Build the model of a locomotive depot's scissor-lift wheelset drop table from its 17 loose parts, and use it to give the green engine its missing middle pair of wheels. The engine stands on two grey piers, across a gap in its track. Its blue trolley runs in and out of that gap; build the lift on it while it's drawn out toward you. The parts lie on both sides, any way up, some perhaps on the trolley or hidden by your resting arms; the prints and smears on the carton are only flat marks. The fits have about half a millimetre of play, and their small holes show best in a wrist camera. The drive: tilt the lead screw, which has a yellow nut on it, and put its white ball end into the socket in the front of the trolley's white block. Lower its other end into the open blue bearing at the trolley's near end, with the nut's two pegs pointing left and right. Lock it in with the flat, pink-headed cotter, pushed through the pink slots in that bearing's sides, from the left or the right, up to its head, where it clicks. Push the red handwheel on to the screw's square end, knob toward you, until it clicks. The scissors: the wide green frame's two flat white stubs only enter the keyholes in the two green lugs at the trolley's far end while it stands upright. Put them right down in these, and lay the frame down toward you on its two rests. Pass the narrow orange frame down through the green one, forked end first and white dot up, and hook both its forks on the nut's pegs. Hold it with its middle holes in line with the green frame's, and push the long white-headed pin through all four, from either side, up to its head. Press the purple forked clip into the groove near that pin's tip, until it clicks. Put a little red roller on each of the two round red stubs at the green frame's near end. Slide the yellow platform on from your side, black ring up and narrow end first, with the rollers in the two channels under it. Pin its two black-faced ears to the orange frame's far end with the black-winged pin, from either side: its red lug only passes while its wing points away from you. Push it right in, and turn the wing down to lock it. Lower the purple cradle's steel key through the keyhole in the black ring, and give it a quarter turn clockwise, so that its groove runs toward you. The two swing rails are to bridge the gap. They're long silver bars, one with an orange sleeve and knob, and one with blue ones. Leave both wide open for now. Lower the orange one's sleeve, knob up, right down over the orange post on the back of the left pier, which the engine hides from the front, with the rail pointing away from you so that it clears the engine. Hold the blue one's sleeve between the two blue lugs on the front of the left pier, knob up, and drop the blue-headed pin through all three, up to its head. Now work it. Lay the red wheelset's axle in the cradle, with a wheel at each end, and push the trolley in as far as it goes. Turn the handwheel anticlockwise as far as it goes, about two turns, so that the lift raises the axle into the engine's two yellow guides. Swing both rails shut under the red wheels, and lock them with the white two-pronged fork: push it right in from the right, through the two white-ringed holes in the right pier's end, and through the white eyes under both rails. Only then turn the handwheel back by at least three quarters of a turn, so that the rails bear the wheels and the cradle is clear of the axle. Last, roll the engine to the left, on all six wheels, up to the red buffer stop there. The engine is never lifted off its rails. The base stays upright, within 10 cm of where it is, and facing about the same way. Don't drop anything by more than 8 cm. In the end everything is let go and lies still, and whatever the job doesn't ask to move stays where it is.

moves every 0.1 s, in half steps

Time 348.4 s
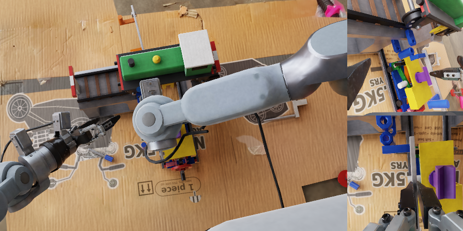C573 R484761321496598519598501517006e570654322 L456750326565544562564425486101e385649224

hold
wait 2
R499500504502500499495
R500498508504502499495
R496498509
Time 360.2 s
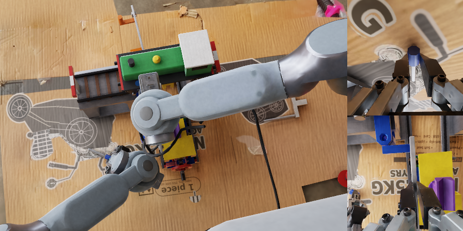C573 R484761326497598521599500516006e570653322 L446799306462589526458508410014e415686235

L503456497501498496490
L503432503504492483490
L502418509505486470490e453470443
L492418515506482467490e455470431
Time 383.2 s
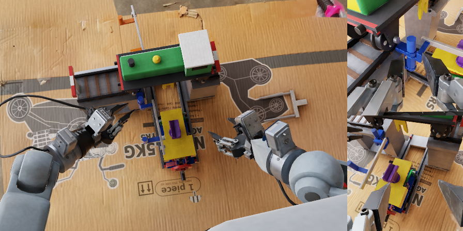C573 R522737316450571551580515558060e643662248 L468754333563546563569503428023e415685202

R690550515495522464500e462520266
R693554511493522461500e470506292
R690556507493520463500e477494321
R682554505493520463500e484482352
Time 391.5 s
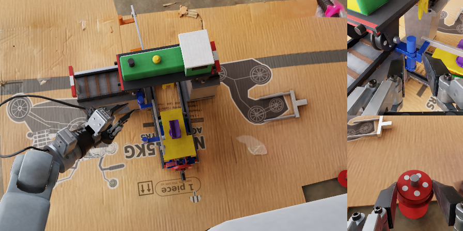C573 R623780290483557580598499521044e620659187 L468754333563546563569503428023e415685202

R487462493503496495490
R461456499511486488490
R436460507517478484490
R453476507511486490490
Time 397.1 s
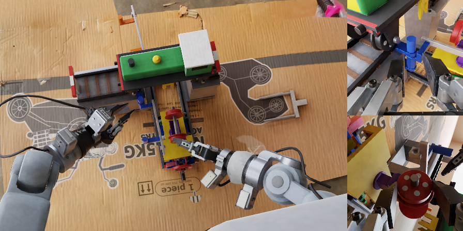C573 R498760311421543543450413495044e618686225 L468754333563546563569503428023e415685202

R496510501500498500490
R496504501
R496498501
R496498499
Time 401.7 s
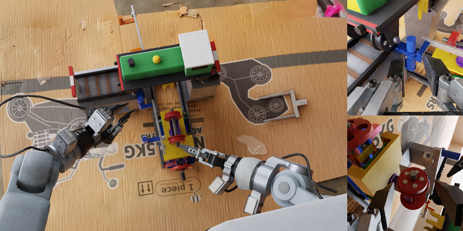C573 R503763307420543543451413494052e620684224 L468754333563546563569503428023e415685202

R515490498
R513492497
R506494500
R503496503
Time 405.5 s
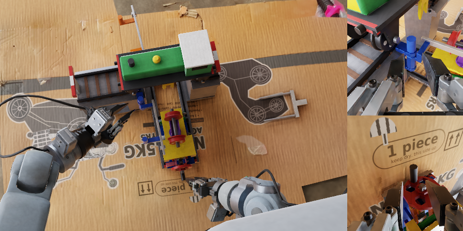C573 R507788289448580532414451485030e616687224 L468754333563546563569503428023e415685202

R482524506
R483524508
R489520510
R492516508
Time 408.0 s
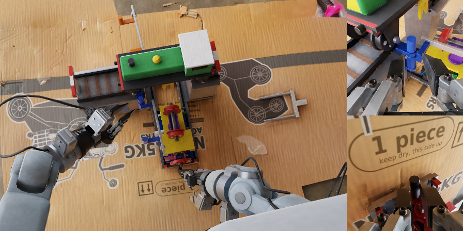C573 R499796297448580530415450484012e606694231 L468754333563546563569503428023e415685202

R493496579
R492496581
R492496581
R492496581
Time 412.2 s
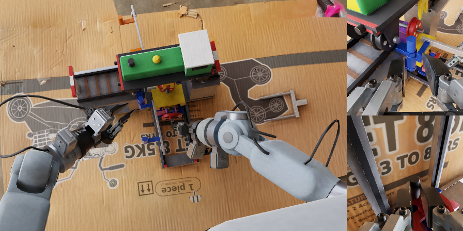C573 R496796330447579530415450485012e597698254 L468754333563546563569503428023e415685202

R536494505
R524490504
R517486504
R516484504
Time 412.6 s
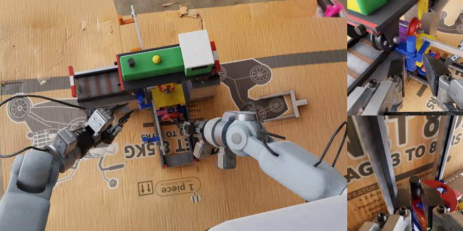C573 R499793331447579531415449485012e601697253 L468754333563546563569503428023e415685202

R509480504
R505476503
R498472501
R492470500
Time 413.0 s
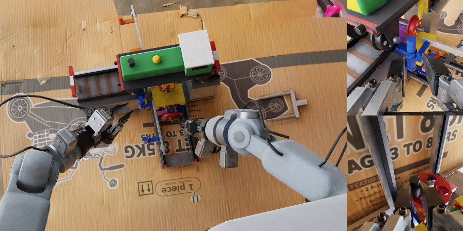C573 R500790331449580532414451485012e603696252 L468754333563546563569503428023e415685202

R489472501e508496508
R487472501e510494511
R490480500
R492488500
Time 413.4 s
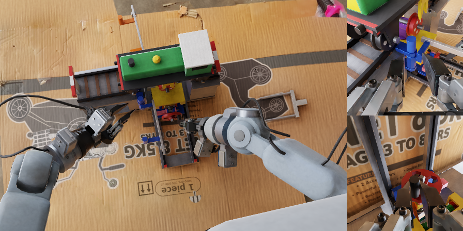C573 R500786331449580532414451485012e604695253 L468754333563546563569503428023e415685202

R494492500
R494494500
R494494500
R494494500
R496494501
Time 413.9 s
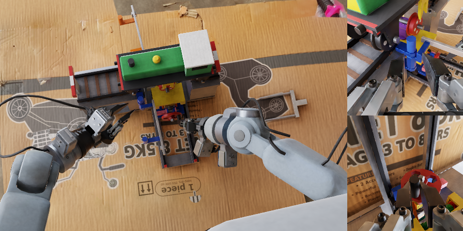C573 R500786331448580532414451485012e604695253 L468754333563546563569503428023e415685202

R496496501
R496496501
hold
hold
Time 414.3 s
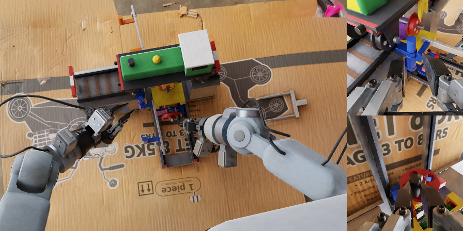C573 R499786331448579532415450485012e604695253 L468754333563546563569503428023e415685202

R484488498
R468478494
R463478493
R465482493
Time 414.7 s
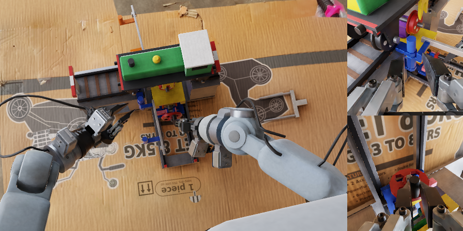C573 R496784330449580532414451485012e602696253 L468754333563546563569503428023e415685202

R478490497
R476492496
R474494496
R472496495e493502513
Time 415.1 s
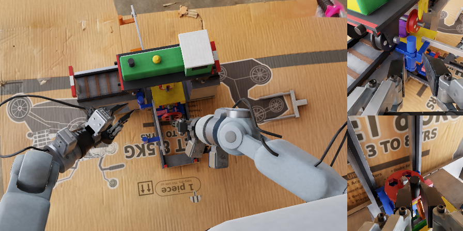C573 R494783330449580532414451485012e601697253 L468754333563546563569503428023e415685202

R476500496e495500513
R480506497
R484504496
R488500497
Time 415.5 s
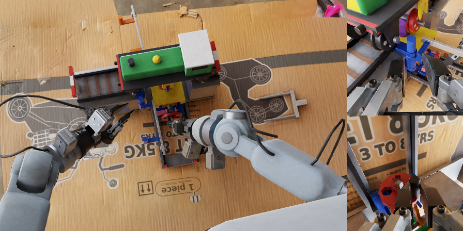C573 R492784329449580532414451485012e600697255 L468754333563546563569503428023e415685202

R492500498
R492500498
R492500498
R492498498
R492498498
R492500498
R492500498
R486504497
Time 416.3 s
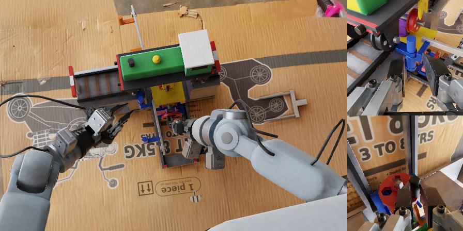C573 R492784329449580532414451485012e600697255 L468754333563546563569503428023e415685202

R481510495
R484520496
R490526498
R498530500
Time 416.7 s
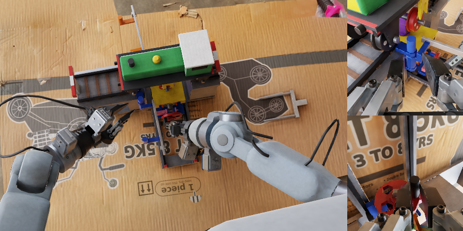C573 R489787329448579532415450485012e598698255 L468754333563546563569503428023e415685202

R506532501
R516534502
R522536503
R530534505
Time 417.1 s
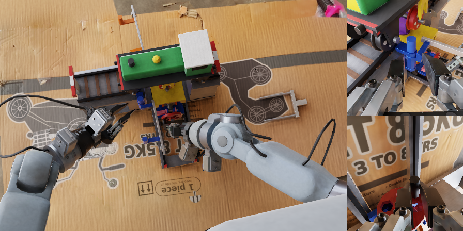C573 R489791329446578531416448484012e597698256 L468754333563546563569503428023e415685202

R537534507
R544530507
R549530508500502494490
R555526510500502492490
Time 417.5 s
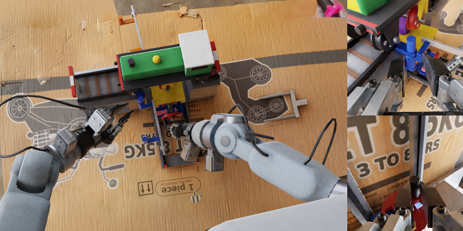C573 R489792329443576531418446483012e599697256 L468754333563546563569503428023e415685202

R563524512500502490490
R567520513500504490490
R570518516500504490490
R566510517500504490490
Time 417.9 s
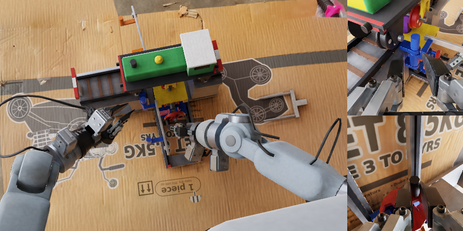C573 R492791328443576530418445482012e601696256 L468754333563546563569503428023e415685202

R560504515501504488490
R552500515501506488490
R546496516500506490490
R540496512498504491490e521490507
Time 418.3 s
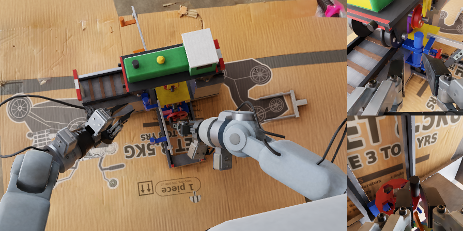C573 R494786329444577531417446483012e604695255 L468754333563546563569503428023e415685202

R532496510500504492490e516492508
R521496507500502490490
R509492504500502494490
R498490501
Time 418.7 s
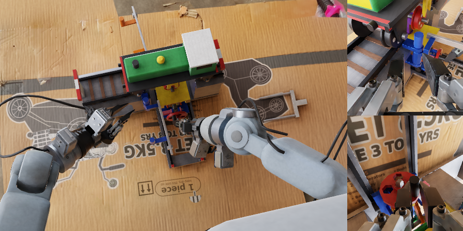C573 R496784330447579531415449484012e605695256 L468754333563546563569503428023e415685202

R488488499
R478490497
R470490497
R466492496
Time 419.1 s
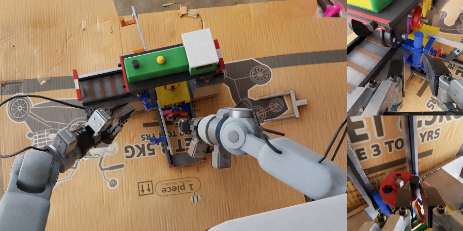C573 R496784330450580532414452485012e604695256 L468754333563546563569503428023e415685202

R462496495
R462500495
R462504495
R466508496
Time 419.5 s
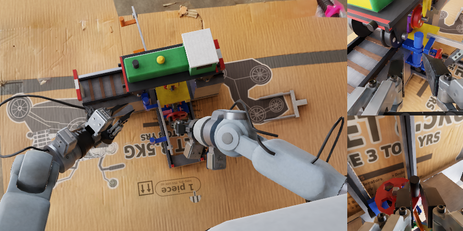C573 R493786329450581532413452485012e601696256 L468754333563546563569503428023e415685202

R470512497
R476514498
R482516499
R487518501
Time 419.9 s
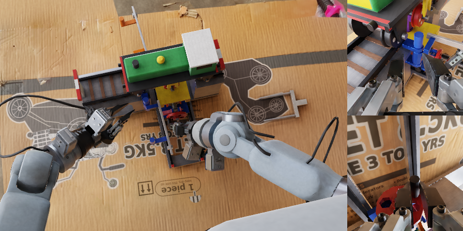C573 R492791329449580532414451485012e599697257 L468754333563546563569503428023e415685202

R494522500
R500520502
R502518500
R502512500
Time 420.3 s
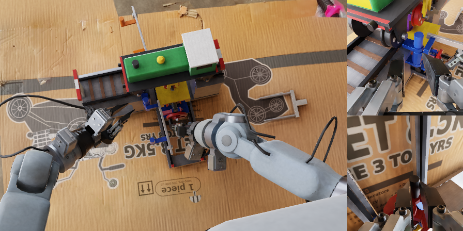C573 R493794330448579532415450485012e600697257 L468754333563546563569503428023e415685202

R504512501
R508512502
R512514503
R514514503
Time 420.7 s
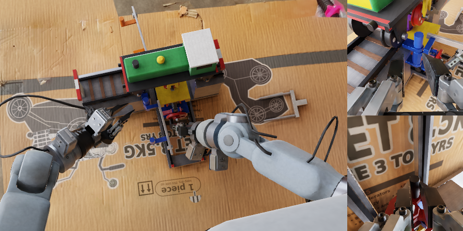C573 R494794330447578531416449484012e600696257 L468754333563546563569503428023e415685202

R516512502
R520508503
R518508502
R516510504
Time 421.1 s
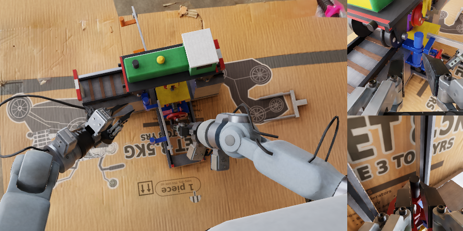C573 R494794329446578531416448484012e601696258 L468754333563546563569503428023e415685202

R516508504
R516508504
R516510504
R516510504
R516508504
R514508503
R542510506501498494490
R569510511501494494490
R567506513501496494490
R560502517502502492490
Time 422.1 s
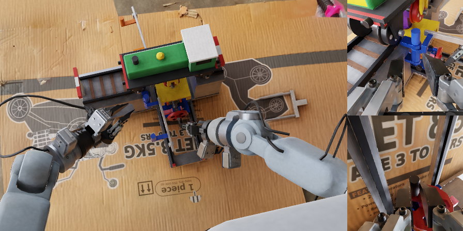C573 R502794331446578530416449481012e606694258 L468754333563546563569503428023e415685202

R529490507
R514486501
R505478503
R500474500
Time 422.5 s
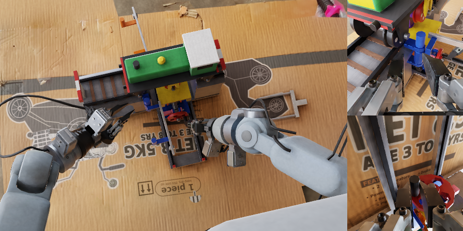C573 R505791331448580531415451482012e609692258 L468754333563546563569503428023e415685202

R490470498
R484470496
R477470494
R469472492
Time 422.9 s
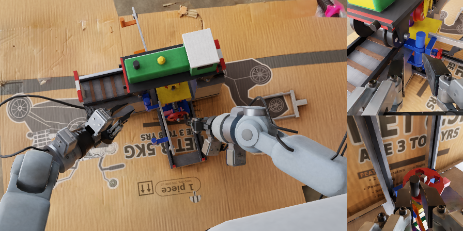C573 R504786331449580531414452482012e609692257 L468754333563546563569503428023e415685202

R463476491
R461480490
R461486490
R473496493
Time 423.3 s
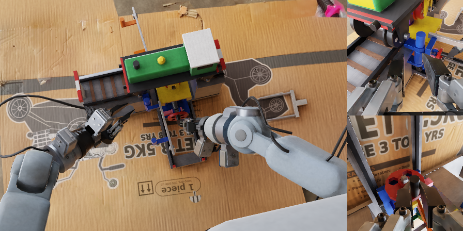C573 R499783330448580531415451482012e607693257 L468754333563546563569503428023e415685202

R473500493
R471504493e485506511
R475510494e485504511
R477514494
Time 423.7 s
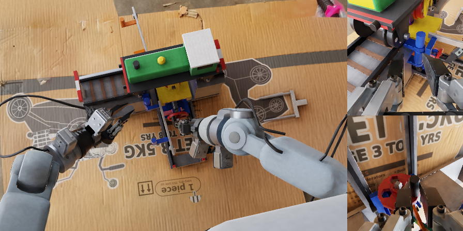C573 R496785329448580531414452482012e605694258 L468754333563546563569503428023e415685202

R483518496
R488522497
R494526499
R502530500
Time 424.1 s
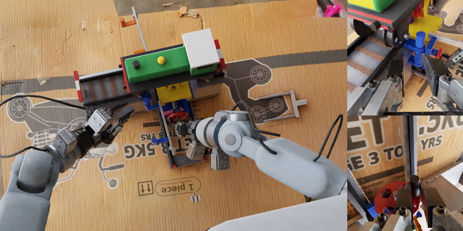C573 R494788329447579531415450481012e603695258 L468754333563546563569503428023e415685202

R510532502
R517534504
R523532506
R531532508
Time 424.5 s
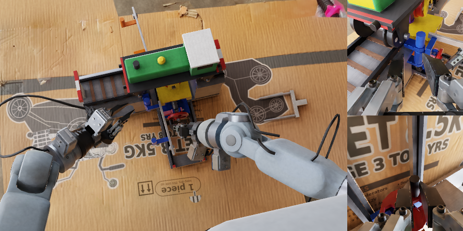C573 R494792329445578530416449481012e603695259 L468754333563546563569503428023e415685202

R535528509
R541526508
R545520511
R548520512500502494490
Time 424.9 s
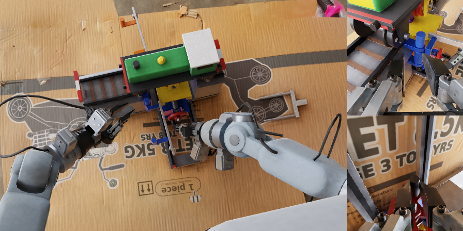C573 R496794329444577530417447480012e604695259 L468754333563546563569503428023e415685202

R545518511500502492490
R550514515500502492490
R550508515500502492490
R536496511
